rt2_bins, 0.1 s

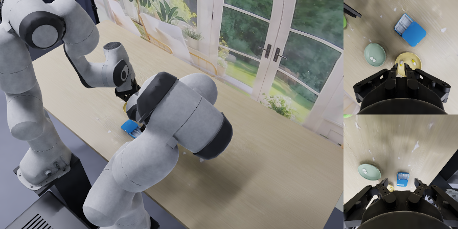R 340 -15 101, -5 41 -91, -99 -10 1, 80. L 418 140 63, 10 -16 -98, -68 71 -19, 20. Camera -221 -588 1122, 50 40 -77, 62 -78 0

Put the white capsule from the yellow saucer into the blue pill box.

0 134 121 128 124 127 132 16 128 128 127 128 128 128 195
